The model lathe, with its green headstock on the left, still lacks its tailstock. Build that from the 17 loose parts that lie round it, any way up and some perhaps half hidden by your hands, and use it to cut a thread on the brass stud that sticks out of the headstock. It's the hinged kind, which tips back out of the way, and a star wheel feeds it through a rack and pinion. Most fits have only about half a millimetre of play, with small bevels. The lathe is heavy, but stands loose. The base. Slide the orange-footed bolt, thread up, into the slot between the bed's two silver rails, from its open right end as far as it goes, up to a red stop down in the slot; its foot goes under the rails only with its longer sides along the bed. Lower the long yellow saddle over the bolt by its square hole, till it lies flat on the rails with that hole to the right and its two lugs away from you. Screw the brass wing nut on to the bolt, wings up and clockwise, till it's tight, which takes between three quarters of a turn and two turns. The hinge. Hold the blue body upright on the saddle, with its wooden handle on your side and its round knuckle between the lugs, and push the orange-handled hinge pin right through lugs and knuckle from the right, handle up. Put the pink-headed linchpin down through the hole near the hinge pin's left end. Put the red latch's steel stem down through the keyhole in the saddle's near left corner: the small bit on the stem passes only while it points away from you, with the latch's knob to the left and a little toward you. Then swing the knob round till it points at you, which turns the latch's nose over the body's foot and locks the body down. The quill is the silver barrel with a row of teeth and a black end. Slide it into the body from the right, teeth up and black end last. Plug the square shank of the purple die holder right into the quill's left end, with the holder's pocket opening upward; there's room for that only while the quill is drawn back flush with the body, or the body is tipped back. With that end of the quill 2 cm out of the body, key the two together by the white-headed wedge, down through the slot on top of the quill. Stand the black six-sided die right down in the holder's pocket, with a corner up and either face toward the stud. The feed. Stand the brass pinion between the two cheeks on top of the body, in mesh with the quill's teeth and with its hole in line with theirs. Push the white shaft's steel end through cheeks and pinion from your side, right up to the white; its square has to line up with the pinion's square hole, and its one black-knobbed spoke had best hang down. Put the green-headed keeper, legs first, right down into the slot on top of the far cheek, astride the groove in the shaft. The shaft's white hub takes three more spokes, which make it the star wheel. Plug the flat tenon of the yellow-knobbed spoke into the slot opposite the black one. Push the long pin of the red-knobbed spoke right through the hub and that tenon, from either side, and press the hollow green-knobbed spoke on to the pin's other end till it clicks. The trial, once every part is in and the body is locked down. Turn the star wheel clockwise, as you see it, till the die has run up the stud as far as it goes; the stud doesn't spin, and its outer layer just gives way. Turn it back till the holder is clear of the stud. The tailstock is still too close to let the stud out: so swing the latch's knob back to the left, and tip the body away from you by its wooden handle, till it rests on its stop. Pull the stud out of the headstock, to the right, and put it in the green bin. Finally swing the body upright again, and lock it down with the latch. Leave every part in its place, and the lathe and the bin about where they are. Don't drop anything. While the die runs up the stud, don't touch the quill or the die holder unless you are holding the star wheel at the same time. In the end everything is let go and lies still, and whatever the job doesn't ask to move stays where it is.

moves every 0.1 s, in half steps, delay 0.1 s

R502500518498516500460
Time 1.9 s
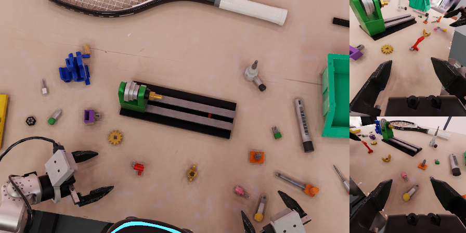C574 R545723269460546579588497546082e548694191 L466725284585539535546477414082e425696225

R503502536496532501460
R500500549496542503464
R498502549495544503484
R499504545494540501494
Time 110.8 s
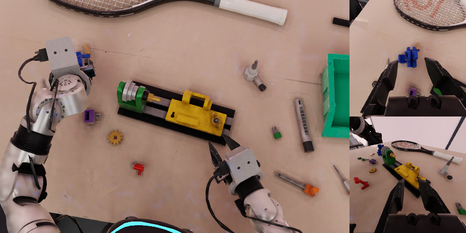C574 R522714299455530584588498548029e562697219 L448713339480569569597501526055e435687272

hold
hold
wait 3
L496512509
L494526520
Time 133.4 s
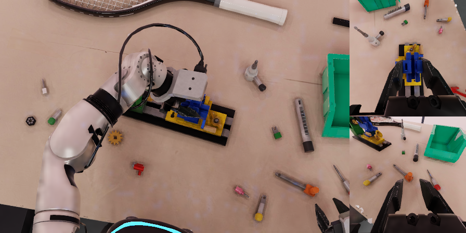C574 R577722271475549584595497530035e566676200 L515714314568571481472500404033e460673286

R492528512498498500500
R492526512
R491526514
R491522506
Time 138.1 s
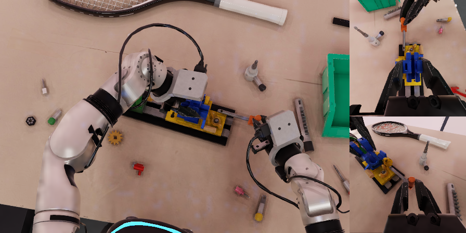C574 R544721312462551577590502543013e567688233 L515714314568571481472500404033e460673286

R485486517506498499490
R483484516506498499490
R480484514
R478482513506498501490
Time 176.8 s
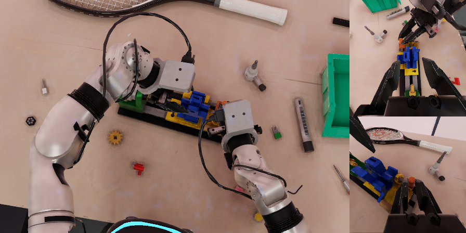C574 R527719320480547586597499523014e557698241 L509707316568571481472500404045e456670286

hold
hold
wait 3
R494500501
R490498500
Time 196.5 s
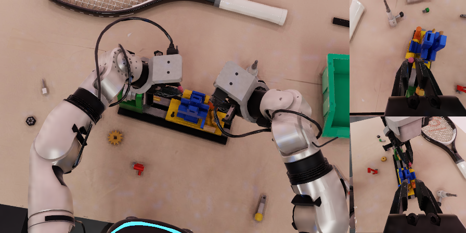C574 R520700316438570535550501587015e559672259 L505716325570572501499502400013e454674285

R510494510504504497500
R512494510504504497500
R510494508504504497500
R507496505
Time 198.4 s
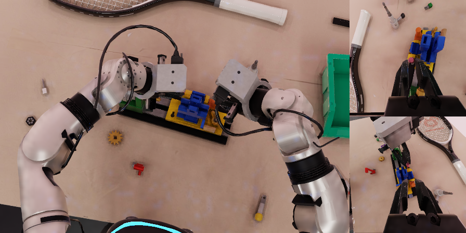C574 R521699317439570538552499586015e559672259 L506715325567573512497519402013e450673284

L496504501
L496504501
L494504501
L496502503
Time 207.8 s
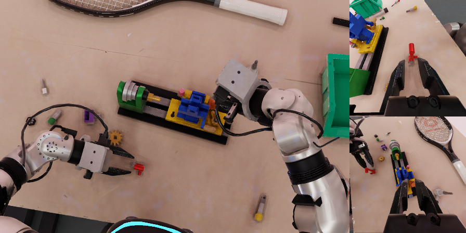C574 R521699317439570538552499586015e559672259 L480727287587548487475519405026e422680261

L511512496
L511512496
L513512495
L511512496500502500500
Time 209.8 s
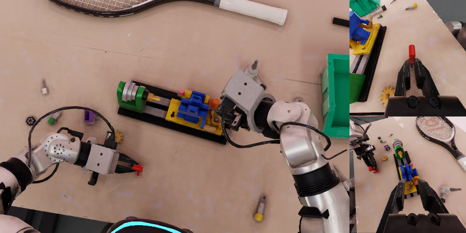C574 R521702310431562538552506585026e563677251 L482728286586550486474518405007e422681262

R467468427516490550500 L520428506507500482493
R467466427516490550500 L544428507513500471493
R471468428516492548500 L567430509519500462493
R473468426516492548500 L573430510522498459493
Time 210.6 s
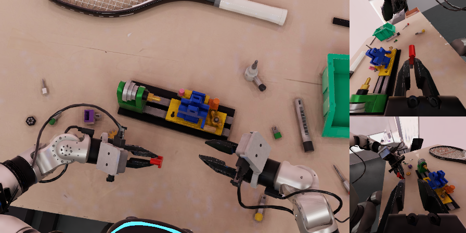C574 R514698287409520537541519589026e567689228 L495713287596527493483536408007e423681263

R487486466506496521500 L531464504513502481493
R490488482504496511500 L527468505513500483493
R494492491501498506500 L524470505511500484493
R495496495 L525468503511502484493
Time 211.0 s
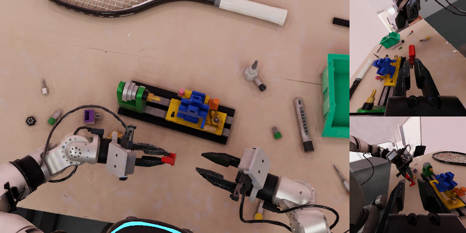C574 R513697284408512537538519590026e566691223 L500710288598520494486542410007e424683264

R495498495 L521470504509502486493
R495500495 L517474505508500488493
R495500495 L517476503507500486493e508516498
R497500495 L517476503507500486493e508516498
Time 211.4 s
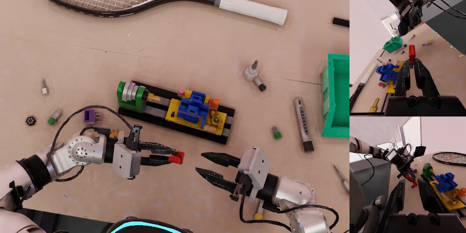C574 R513696284408511537538519590026e566691223 L504707288599513494488546412007e426685264

R497500496 L515476505508500488493
L509480504507500493493
L505484505505500493493
L503486504503500495493
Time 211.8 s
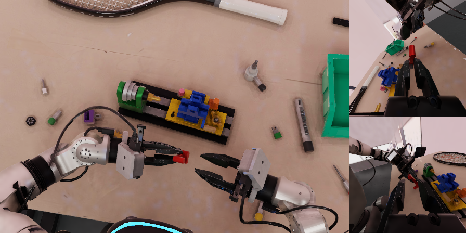C574 R513696283407510536538520590026e566691223 L505706288599510494490549413008e427687264

L503486504503500495493
L502486502503500495493
L502484502503500495493
L502488500
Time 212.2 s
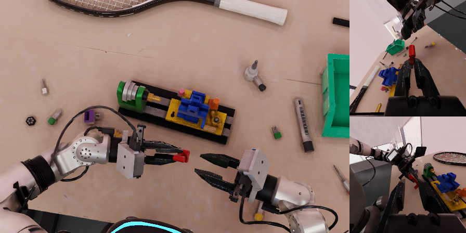C574 R513696283407510536537520590026e566691223 L505705288599510495491549413008e427687264

L502490500
L500494500
hold
hold
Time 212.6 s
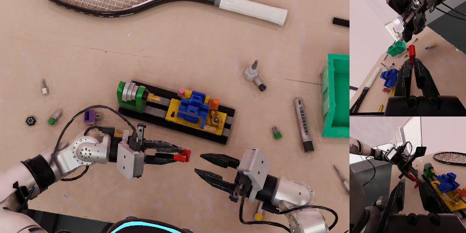C574 R513696283407510536537520590026e566692223 L506704288599509494491550414008e427687264

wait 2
R487502505
R475504509
R471504508
R475506507
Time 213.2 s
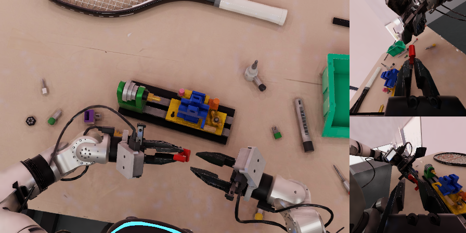C574 R510696284407509536537521590026e565693224 L506704288599509495491550414008e427687264

R479506506502502498500
R481506508
R485506505
R485504505
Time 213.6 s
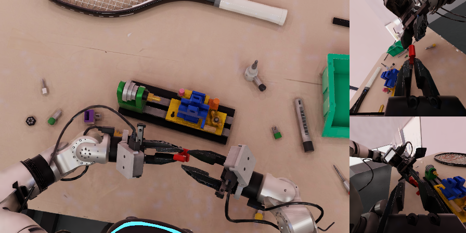C574 R506697285407508537538521590026e564694226 L506704288599508495491550414008e427687264

R485504505
R485504505
R493504504
R496504501
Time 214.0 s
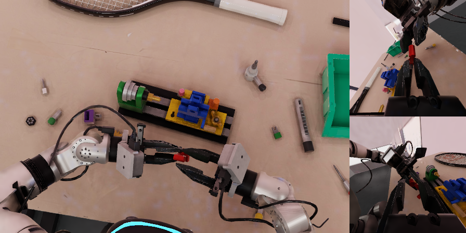C574 R504697286407508537538521590026e563695227 L506704288599508495491550414008e427687264

R498502502502500498474
R498502502502500498474
R500500502502500500486
R500500500502498500490
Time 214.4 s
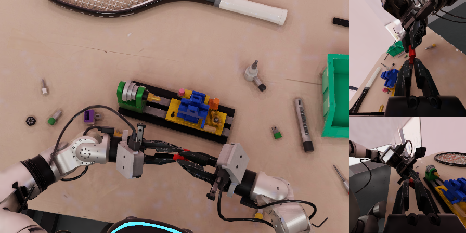C574 R504697286408509537538521590010e563695227 L505704288599508494491550414008e427687264

R500500500502500500491
R500500500500500500491
hold
hold
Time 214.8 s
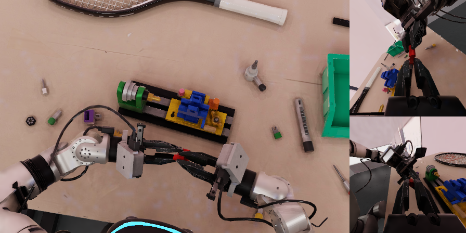C574 R504697286407508537538521590010e563695227 L505704288599508495491550414008e427687264

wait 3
L498500500
L498500500500500500514
L498500500500500500511
L500500500500500500508
hold
hold
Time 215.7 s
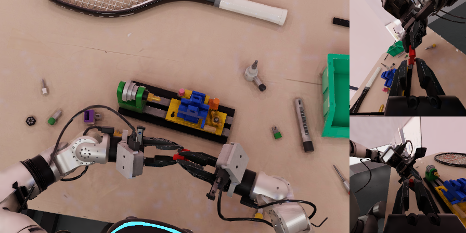C574 R504697286408509537538521590010e563695227 L505704288600508495491550414018e427687264

hold
L488498500
L478498500
L458496502
L447494502
L448500506493490495500
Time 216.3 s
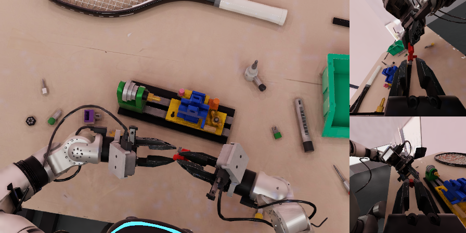C574 R504697286408509537538521590010e563695227 L501704288599509495491550414018e425686263

L459506508488482490500
L467514511481472486500
L470518514481468486500
R489500498497500484491 L470522514479466486500
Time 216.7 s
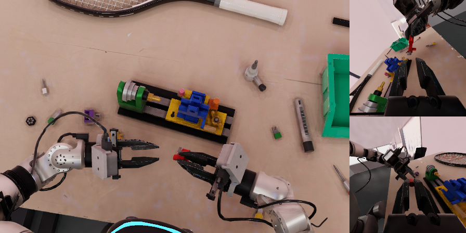C574 R504697286408509537538521590010e563695228 L493706289600504506504542409018e422685258

R481498496492500469491 L471522516479466486500
R473502499487498458491 L472522514477466486500
R474510501483498458491 L474522511477466486500
R477520509481500457491 L474524511477466486500
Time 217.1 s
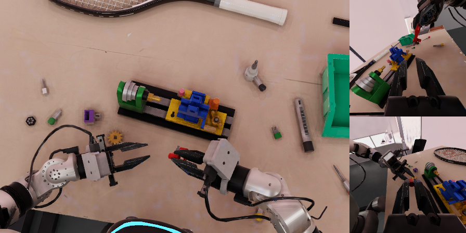C574 R500696287412529537542515589010e564691235 L488710292596498529529526408018e421687252

R480526512481500457491 L475524509476468484500
R481530516481500457491 L473524509476468484500
R484534522479502457491 L469526510477466486500
R487536527479504455491 L471528508477466486500
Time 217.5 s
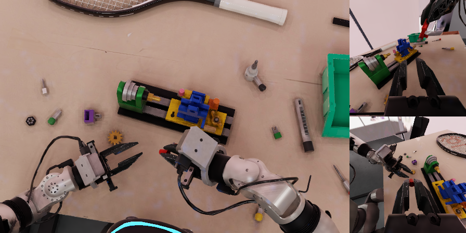C574 R496699290420550533544511589010e562686248 L484714294588495546547512412018e420689248

R488538531481504455491 L471528508475466487500
R493540536480504453491 L482520504484480491500
R494542540482504453491 L492512500491492498500e501508484
R497542546483504455491 L501506496e502506487
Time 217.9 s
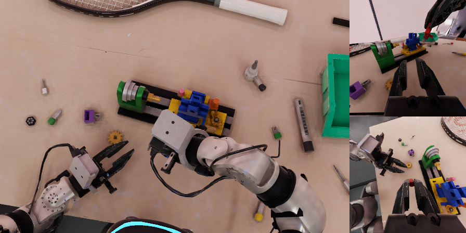C574 R492704296439574527547506588010e551678262 L480717296578495562562498422018e421691245

R498544551485506454491e437430549 L501506494
R502544563487506454491e427424543 L505502493
R500542561487506458491 L506504491
R506534548492506469491 L504506491
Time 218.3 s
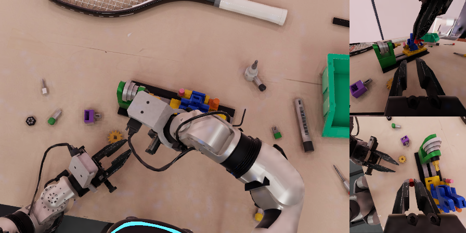C574 R488711303459590518546503589010e539669270 L479717296578495563563498422018e421692244

R515526546497508476491 L503506493
R513518542498506482491 L503504495
R507512544500504482491
R511508543503506483491
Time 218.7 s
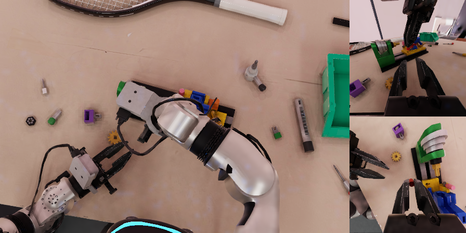C574 R488716307470594515547502588010e529665272 L479717296578496562562498422018e421692243

R514504538504506487491
R514500530504506491491
R513500524505504493491
R510502518505502495491
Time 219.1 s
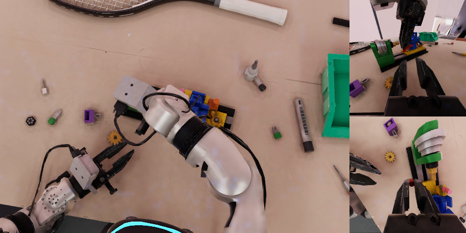C574 R489719311475596513548500588010e522664272 L480718295578496562562498422018e421692243

R507504517505502497491
R509506516505502497491
R509504515505504497491
R509498513505504497491
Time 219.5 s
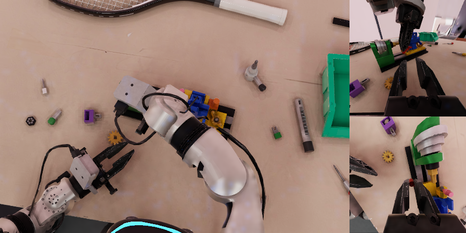C574 R489721311476596514548500588010e521665272 L480718295578496562562498422018e421692243

R509494513505504497491
R506492511
R506492511
R506492509
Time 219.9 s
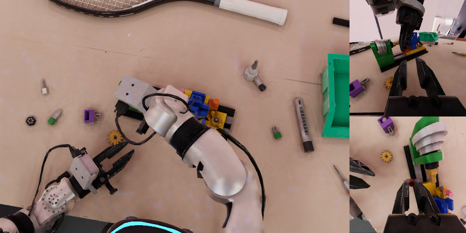C574 R489721312476596515549499587010e521665272 L480718295578496562562498422018e421692243

R506492509
R504492507
R503494505
R503496504
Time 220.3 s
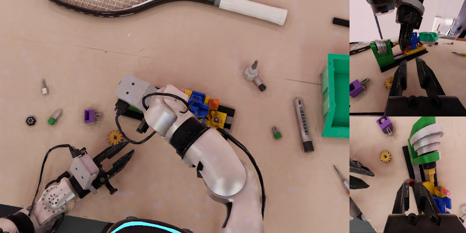C574 R489720312477596516549498587010e521665272 L480718295578496562562498422018e421692243

R502498502
hold
hold
hold
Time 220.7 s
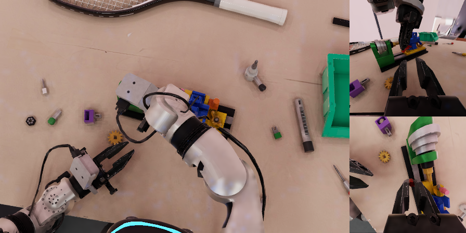C574 R490720313477596516550497587010e521665272 L480718295578496562562498422018e421692243

hold
R500506500498500500491
R500510502496502501491
R500514502
R500514500
R502514500
R502516498
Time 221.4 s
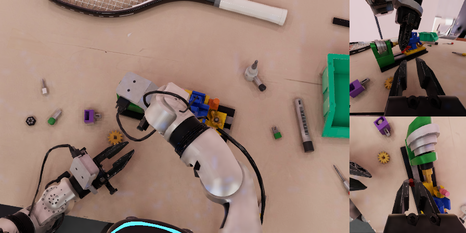C574 R489721313477596516550498586011e520666272 L480718295578496562562498422018e421692243

R502514498
R501510496
R500500500500500500490
hold
